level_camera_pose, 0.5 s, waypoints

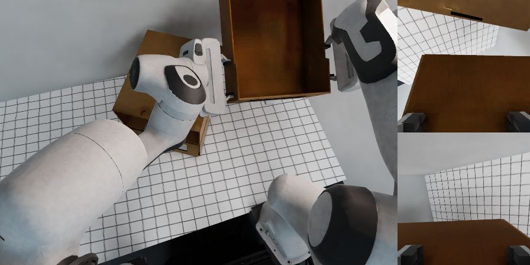R 376 603 455, -29 91 28, 10 32 -94, 78. L 83 606 398, 78 54 31, -9 -39 92, 78. Camera 998, 0 93 36, 100 0 0
R594651364471591528510532406078 L521651349578554531491461592078

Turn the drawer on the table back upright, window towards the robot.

R595667354484598513509515401078 L539663343575562521494475597078
